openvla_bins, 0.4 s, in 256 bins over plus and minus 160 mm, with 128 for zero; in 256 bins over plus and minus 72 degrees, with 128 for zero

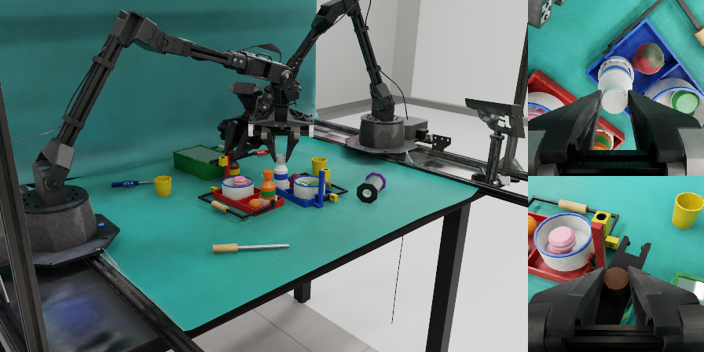R -80 -60 1264, -43 68 -60, -88 -16 45, 20. L 41 -49 1205, 2 85 53, 100 2 -7, 21. Camera 463, 0 -94 -35

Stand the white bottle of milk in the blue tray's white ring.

128 128 128 128 128 128 47 128 129 129 128 128 128 41
